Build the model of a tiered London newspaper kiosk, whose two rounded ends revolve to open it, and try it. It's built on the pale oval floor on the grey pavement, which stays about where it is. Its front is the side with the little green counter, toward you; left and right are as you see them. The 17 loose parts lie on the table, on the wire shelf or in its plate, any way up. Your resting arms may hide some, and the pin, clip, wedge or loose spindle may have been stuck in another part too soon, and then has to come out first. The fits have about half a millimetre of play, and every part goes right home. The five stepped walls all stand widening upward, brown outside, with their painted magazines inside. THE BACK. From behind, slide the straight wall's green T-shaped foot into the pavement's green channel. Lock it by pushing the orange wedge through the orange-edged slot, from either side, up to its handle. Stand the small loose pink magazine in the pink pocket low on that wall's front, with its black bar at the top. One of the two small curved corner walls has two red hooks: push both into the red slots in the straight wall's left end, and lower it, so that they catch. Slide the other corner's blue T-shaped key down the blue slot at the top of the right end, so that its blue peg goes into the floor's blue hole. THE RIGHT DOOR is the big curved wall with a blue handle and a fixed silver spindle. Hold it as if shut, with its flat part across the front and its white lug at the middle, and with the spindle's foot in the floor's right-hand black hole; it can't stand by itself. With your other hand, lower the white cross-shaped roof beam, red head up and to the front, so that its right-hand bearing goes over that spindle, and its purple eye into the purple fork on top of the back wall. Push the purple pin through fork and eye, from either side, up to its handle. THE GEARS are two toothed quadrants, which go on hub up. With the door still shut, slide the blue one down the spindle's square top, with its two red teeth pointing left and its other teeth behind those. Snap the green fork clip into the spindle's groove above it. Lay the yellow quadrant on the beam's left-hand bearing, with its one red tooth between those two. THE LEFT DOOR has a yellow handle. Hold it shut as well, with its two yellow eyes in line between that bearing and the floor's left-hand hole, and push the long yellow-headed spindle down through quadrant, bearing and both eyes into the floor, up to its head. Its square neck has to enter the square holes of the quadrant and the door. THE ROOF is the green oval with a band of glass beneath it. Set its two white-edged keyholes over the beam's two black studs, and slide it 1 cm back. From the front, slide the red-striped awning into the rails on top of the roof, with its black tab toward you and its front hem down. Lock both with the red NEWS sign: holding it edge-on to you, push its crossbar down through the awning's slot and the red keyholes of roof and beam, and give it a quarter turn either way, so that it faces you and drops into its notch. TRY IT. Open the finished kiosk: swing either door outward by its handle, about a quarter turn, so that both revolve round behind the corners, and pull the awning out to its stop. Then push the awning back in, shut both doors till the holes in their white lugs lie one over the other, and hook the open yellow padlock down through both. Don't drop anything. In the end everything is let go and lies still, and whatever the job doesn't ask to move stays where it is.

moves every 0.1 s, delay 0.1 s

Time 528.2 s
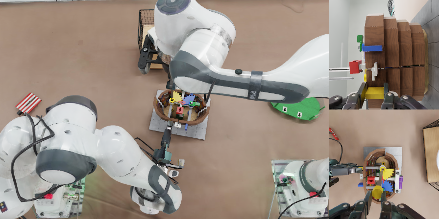C571 R502679338503600502518498598017e608602285 L498733318525495597498600506028e439629280

R501518504
R501515504
R501513504
R501511503
R501510503
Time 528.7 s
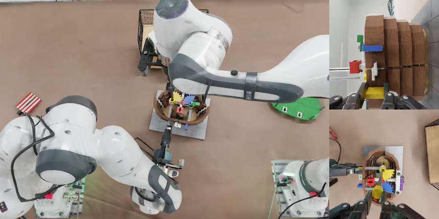C571 R502682338503600501518498598017e607602286 L498733318525495597498600506028e439629280

R501509503
R501508504
R501507504
R501507504
R502506503
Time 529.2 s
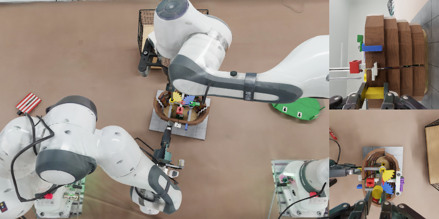C571 R502683339503600501518498598017e607602286 L498733317525495597498600506028e439629280

R502504501
R502501500
hold
R501497499
R501497499
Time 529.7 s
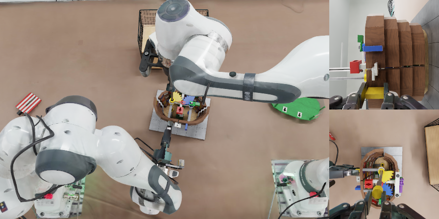C571 R502685339502600502518498598017e607602286 L498733317525495597499600506028e439629280

R501497499
R501497499
R501497499
R501498499
R501498498
R501500498
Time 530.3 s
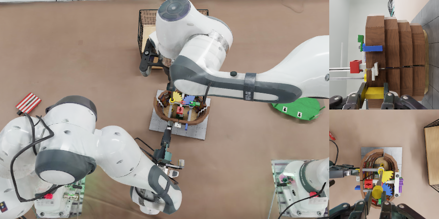C571 R502684340502600502518498598017e607602286 L499733317525495597499600506028e439629280

R501500498
R501501498
R501501498
R501501498
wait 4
R500499499499500500490
R500499499498501500490
hold
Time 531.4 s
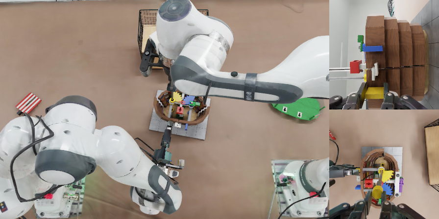C571 R503684339502600501518498598017e608602286 L499733317525495597499600506028e439629280

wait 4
R498499501
R498500501
R498502501
R498503501
R498504501
R498504501
R498505501
R498505501
R498505501
R498505501
R498505501
R498505501
R498505501
R498504501
R498503501
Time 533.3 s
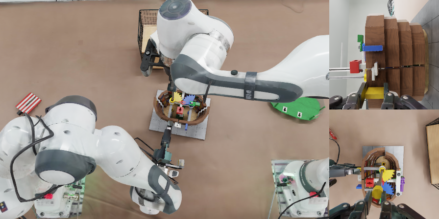C571 R503685339503600500519500598017e608602286 L498733318525495597498600506028e439629280

R498502501
R498501501
hold
hold
hold
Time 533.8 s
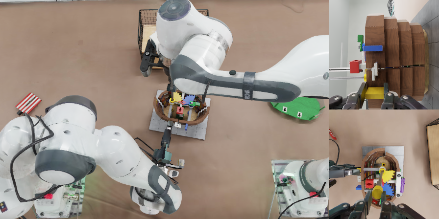C571 R503686339502600500519500598017e607602286 L498733318525495597498600506028e439629280

R500502500
R500505500
R501507500
R501509500
R501511500
R501510500
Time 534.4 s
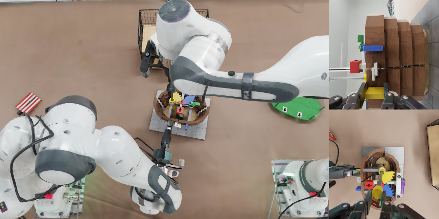C571 R502688339502600500519500598017e607603286 L498733318525495597498600506028e439629280

R502510500
R502510500
R502508501
R502509501
R502509501
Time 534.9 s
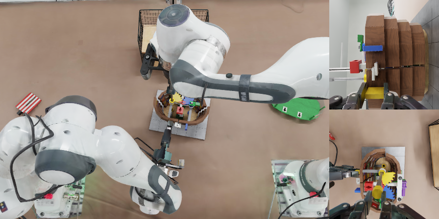C571 R502691339502600500518500598017e606603287 L498733318525495597498600506028e439629280

R502509501
R502509501
R502510501
R503509501
R502510501
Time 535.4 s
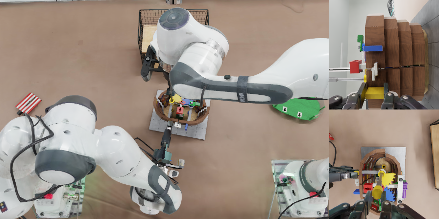C571 R502694339502600500518500598017e606603287 L498733318525495597498600506028e439629280

R502511501
R502510501
R502510501
R503510501
R503510501
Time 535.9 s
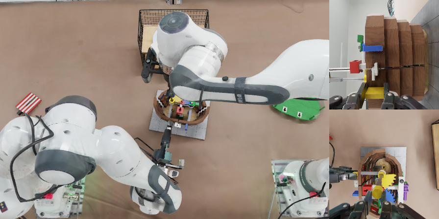C571 R502697339502600499519500598017e606603288 L498733318525495597498600506028e439629280

R503510501
R503511501
R503510501
R502510501
R502510502
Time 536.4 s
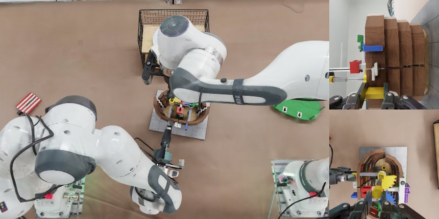C571 R502700339501600499519501598017e605604288 L498733318525495597498600506028e439629280

R502509502
R502510502
R503511501
R503510501
R503511501
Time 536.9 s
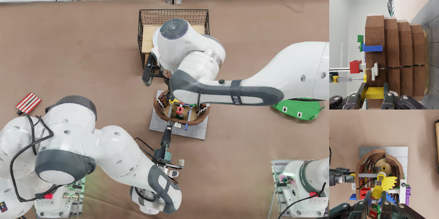C571 R502703339501600499519501598017e605604289 L498733318525495597498600506028e439629280

R502511501
R502510502
R502510502
R502511502
R502510502
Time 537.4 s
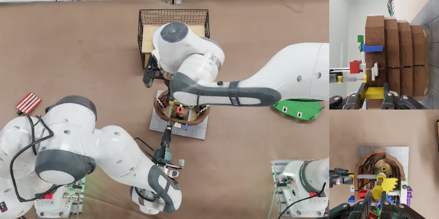C571 R502707339501600499519501598017e604605289 L499733318525495597498600506028e439629280

R502511501
R502511501
R502510502
R502507502
R502505502
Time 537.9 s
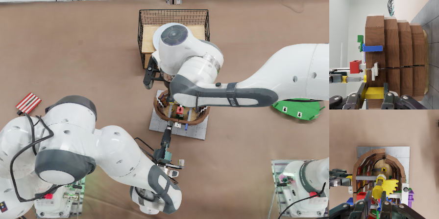C571 R502709339501600498519501598017e603605290 L499733318525495597498600506028e439629280

R502503502
R503502502
R503502502
R502501501
hold
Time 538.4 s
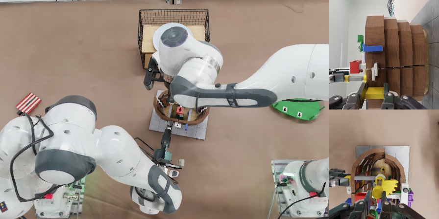C571 R502711339502600499518500598017e603605290 L499733318525495597498600506028e439629280

hold
hold
hold
hold
hold
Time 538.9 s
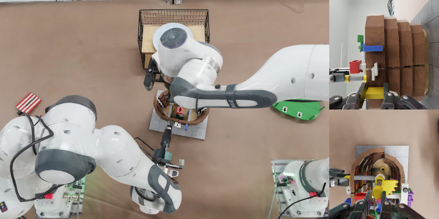C571 R502711339502600500518500598017e603605290 L499733318525495597498600506028e439629280

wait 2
R500502500
R500505500
R500506500
R500508500
R500510500
R500510500
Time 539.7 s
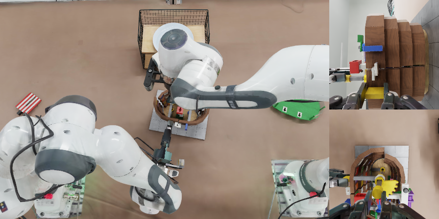C571 R502712339502600500519499598017e603605290 L499733318525495597498600506028e439629280

R499512499501500499490
R499513499
R499512499
R499510500
R499506500
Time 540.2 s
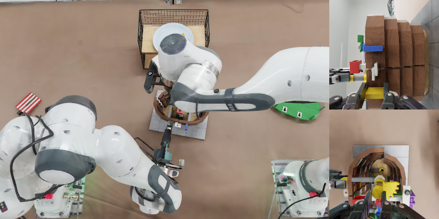C571 R502714339502600502519498598017e603606290 L499733318525495597499600506028e439629280

R499504500
R499503500
R499503500
R499503500
R499503500
R499502501
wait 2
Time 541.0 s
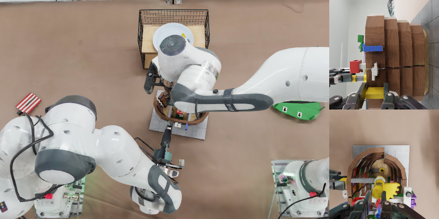C571 R502716339503600502519498598017e602606290 L499733318525495597499600506028e439629280

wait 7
R499502500
R499505500
R499508500
R499510500
R499512500
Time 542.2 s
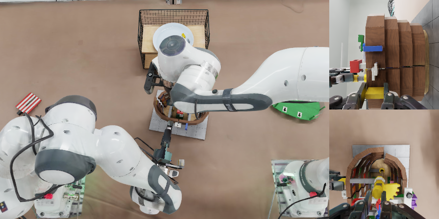C571 R502717339503600501519498598017e602607291 L499733318525495597499600506028e439629280

R499513500
R500514501 L500501500499500499490
R500516501500500501490 L500501501498500498490
R500518501500500502490 L500501501496500497490
R501521500 L500502501495499495490
R503523499 L499502501494499495490
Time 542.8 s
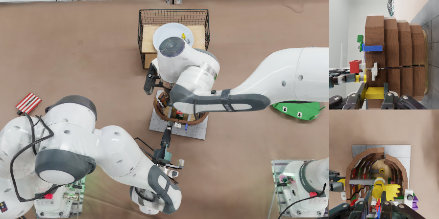C571 R502718339503600501518498598017e601607291 L498733318525495597499600505028e439629280

R504524498 L499502501493499496490
R504517498 L499502500494499497490
R504512497 L499502500494499497490
R504512497 L499503500495499497490
R504512497 L499503500495499497490
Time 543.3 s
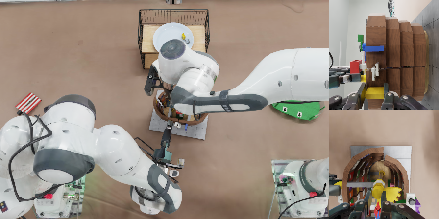C571 R502721339502600501519499598017e600608292 L498733318524496597501600504028e438628280

R504512497 L499503500495499498490
R505512496 L499503500496500498490
R500500500 L500500500500500500490
R500500500 L500500500500500500490
hold
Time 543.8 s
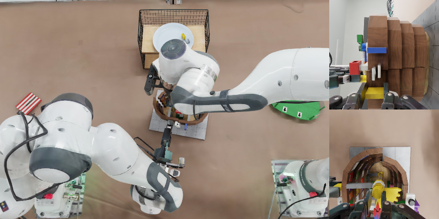C571 R501721339501600502519498598017e600608292 L499732318524499597503600501028e437627280

hold
R500499500
R500498500
R500498500500500500522 L500500500501500500522
R500498500500500500522 L500500500501500500522
R500498500500500500522 L500500500501500500522
R500498500500500500513 L500500500501500501516
